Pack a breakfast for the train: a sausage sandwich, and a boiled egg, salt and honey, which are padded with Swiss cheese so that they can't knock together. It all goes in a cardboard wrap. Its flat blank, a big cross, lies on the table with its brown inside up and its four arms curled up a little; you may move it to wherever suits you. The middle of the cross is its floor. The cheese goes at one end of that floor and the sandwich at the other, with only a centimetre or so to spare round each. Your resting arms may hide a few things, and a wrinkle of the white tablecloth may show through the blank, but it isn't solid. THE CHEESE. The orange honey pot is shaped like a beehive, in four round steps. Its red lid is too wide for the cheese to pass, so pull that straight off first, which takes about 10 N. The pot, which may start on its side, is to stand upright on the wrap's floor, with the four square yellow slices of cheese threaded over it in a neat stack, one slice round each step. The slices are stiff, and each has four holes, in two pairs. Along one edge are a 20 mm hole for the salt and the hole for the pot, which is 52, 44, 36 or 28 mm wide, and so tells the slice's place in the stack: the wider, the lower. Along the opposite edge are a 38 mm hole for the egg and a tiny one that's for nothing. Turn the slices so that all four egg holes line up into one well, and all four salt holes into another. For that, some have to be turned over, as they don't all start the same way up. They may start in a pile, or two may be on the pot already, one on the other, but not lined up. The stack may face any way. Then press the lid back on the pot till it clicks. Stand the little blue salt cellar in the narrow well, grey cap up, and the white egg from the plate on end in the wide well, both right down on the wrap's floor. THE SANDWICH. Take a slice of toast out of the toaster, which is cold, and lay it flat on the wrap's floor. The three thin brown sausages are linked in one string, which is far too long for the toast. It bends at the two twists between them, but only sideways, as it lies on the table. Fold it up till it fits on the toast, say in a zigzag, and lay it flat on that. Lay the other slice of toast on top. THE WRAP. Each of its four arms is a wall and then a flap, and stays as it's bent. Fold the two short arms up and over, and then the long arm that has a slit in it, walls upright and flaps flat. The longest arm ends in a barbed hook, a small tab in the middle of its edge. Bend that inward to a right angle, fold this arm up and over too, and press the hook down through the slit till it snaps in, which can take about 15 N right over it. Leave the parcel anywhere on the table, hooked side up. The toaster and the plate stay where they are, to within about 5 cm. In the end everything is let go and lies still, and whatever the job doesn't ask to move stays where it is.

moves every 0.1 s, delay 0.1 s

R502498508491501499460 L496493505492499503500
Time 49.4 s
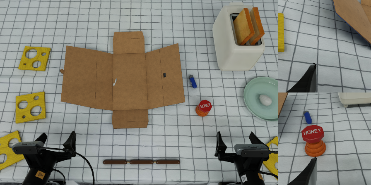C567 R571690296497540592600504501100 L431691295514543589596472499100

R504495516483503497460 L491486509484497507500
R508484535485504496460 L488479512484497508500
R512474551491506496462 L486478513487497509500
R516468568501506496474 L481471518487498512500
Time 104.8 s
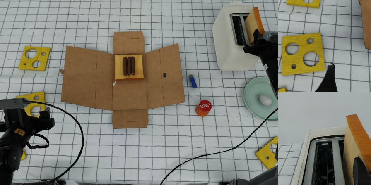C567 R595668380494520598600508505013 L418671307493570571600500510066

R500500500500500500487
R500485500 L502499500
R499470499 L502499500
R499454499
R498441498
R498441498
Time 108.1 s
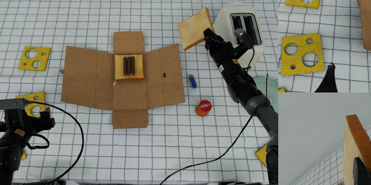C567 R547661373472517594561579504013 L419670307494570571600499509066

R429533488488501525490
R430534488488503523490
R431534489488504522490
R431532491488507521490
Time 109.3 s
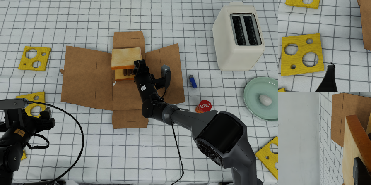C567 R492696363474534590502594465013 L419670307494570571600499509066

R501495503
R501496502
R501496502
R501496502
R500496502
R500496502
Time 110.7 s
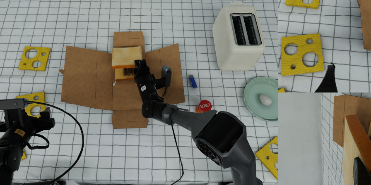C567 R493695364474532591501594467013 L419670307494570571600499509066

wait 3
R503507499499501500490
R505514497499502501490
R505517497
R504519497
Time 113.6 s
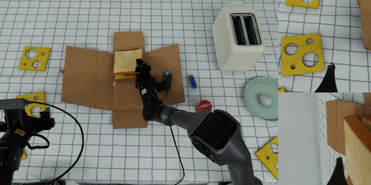C567 R494700364476532592500594467050 L419670307494570571600499509066

R502502491
R503501483
R504500477
R505496476
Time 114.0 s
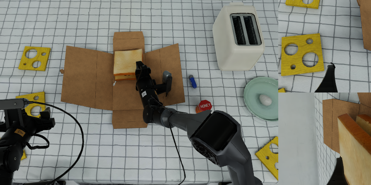C567 R494701360475533591502594466050 L419670307494570571600499509066

R505483482
R505473487
R514467489496497499500
R523468486491491496500
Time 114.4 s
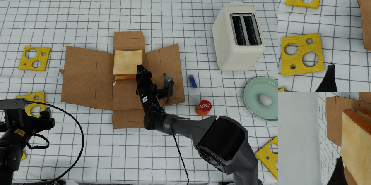C567 R495695355475532591501595467050 L419670307494570571600499509066

R543480475482481489500
R561489468477474483500
R573498460475468477500
R550503468483476482500
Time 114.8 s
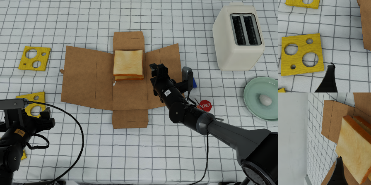C567 R510686349463550578517587453050 L419670307494570571600499509066

R524506478490486489500
R505505488496494496500
R501503494498497499500
R501501496
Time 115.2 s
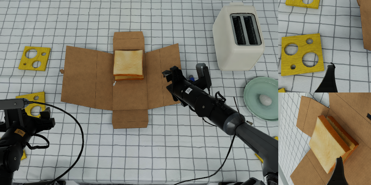C567 R519686343458562566534578448050 L419670307494570571600499509066

R501501496
R501501497
R501501497
R501501497
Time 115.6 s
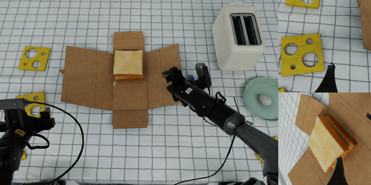C567 R518687343458563566537578449050 L419670307494570571600499509066

R501501497
R501501497
R501501497
R501501497
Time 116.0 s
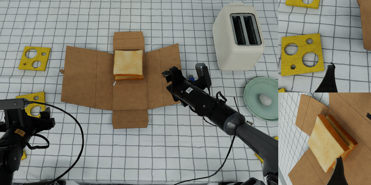C567 R518687343458563566536578449050 L419670307494570571600499509066

R501501497
hold
hold
hold
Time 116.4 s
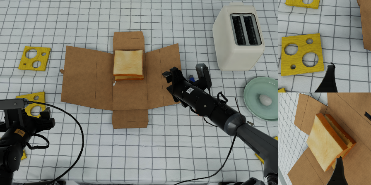C567 R519687342458563565536577448050 L419670307494570571600499509066

hold
R510500492495494494500
R520501490492494490500
R538502482486489481500
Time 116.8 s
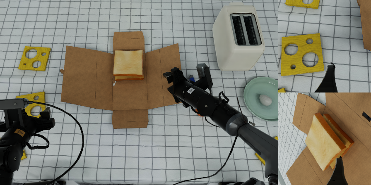C567 R520687341458566562539575446050 L419670307494570571600499509066

R551502477482485474500
R560501472479481470500
R564506467471479465500
R568509465466477460500
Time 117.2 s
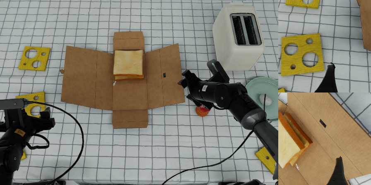C567 R536688333469586540564550442050 L419670307494570571600499509066

R553517473468483467500
R538524481473489476500
R520519491484495487500
R510510497492497493500
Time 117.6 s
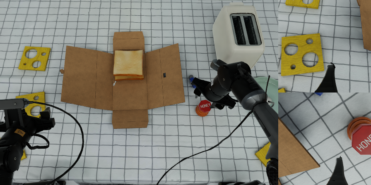C567 R551692324494600505584507446050 L419670307494570571600499509066

R505503501498499497500
R503501503
R503501503
R503501503
R502501502
R502501502
R502501502
R502501502
R502501502
R502501502
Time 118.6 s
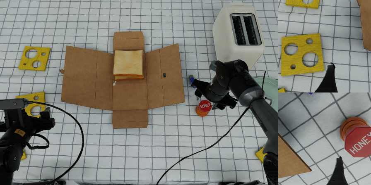C567 R552693324497600502585504448050 L419670307494570571600499509066

R501501501
R501501501
hold
hold
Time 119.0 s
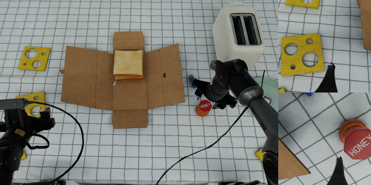C567 R553694324498600501585502448050 L419670307494570571600499509066

hold
hold
hold
R500500500
R499500500
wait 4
R502511500499500499517
R504523500498500499517
R504528500498500499509
R503528501
